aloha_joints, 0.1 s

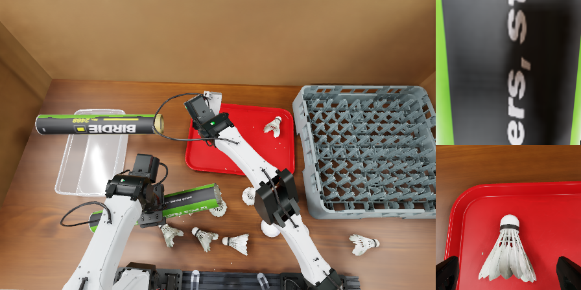R joints 38 151 141 -46 26 34, 541 80 100, 66 -3 -75, -9 -100 -3, 73. L joints -2 75 54 -69 3 -104, 200 228 123, -1 -5 -100, 98 18 -2, 67. Camera 75 54 891, 41 0 -91, 3 -100 1
[-0.040, 1.304, 0.935, -1.204, 0.049, -1.811, 0.72, 0.659, 2.629, 2.457, -0.796, 0.458, 0.601, 0.79]

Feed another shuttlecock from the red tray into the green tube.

[-0.040, 1.304, 0.935, -1.204, 0.049, -1.811, 0.28, 0.671, 2.662, 2.493, -0.807, 0.503, 0.618, 0.79]
